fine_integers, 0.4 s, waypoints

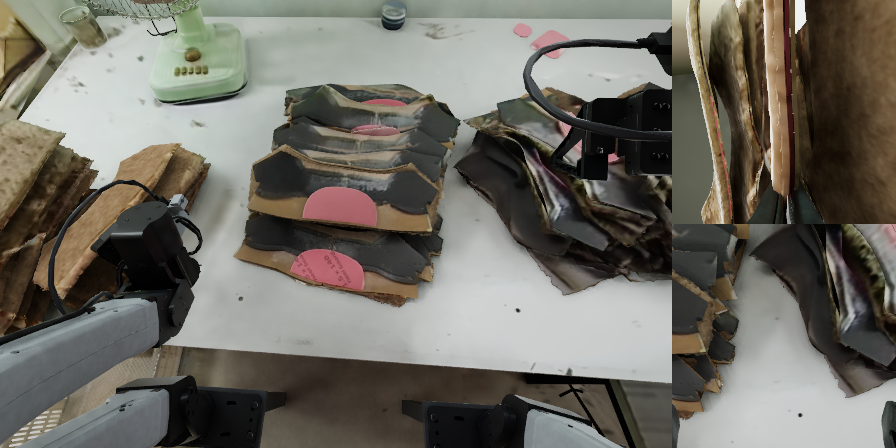R 280 -270 299, 47 1 -88, 1 -100 -1, 98. L 254 398 109, 42 88 -24, -14 -20 -97, 4. Camera 54 0 552, 47 5 -88, 6 -100 -2
27951,-26956,29866,-30403,-54,-7621,9819,25360,39762,10905,-17687,4363,-2855,422

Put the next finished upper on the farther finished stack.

27959,-26957,29876,-30401,-50,-7629,9820,25529,37827,17547,-17433,3777,-3341,0
